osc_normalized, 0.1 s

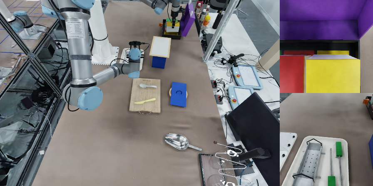R 323 -197 176, -7 70 -71, 100 9 -1, 45. L 681 392 125, 7 7 -99, -4 -100 -8, 71. Camera 419 -1121 994, -3 57 -82, 100 7 1

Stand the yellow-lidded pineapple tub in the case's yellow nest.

[0.000, 0.000, 0.000, 0.000, 0.000, 0.000, -0.02, -0.002, -0.002, -0.024, 0.014, -0.008, 0.001, 0.29]
